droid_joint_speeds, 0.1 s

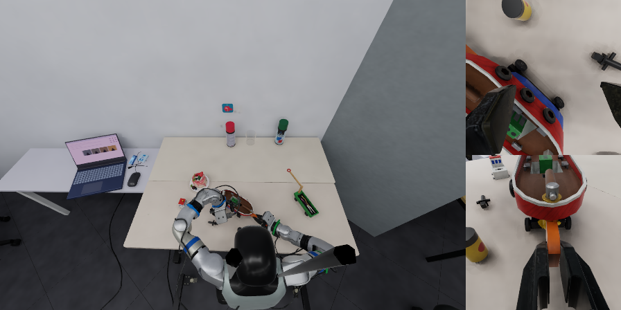R joints -31 -65 65 -15 52 -13 0, 268 -44 55, 55 78 -30, 81 -58 -1, 10. L joints -89 61 -79 13 -9 -49 -76, 269 113 112, -8 -21 -97, -19 96 -19, 80. Camera -72 47 1008, 63 2 -78, 0 -100 -3

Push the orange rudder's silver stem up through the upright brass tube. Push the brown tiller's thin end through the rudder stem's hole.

[0.00, 0.00, 0.00, 0.00, 0.00, 0.00, 0.00, 1.00, 0.66, 0.12, 0.59, 0.16, 1.63, -1.08, 0.89, 0.01]
